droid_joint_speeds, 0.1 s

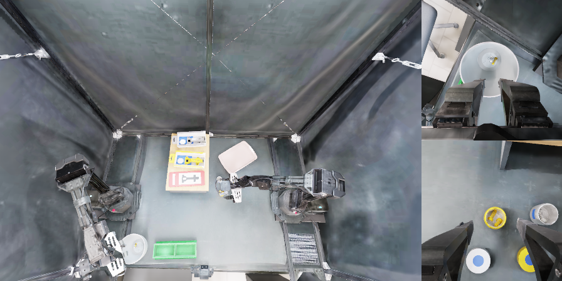R joints -14 -3 47 42 17 -60, 53 -101 58, -6 56 -83, 99 12 1, 53. L joints -62 -17 30 1 78 87, -226 350 173, 2 1 -100, 87 50 2, 19. Camera -164 1 1135, 44 -2 -90, 1 -100 3

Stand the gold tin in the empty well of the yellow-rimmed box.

[0.01, 0.23, -0.10, 0.01, 0.01, -0.01, 0.13, 0.00, 0.00, 0.00, 0.00, 0.00, 0.00, 0.68]
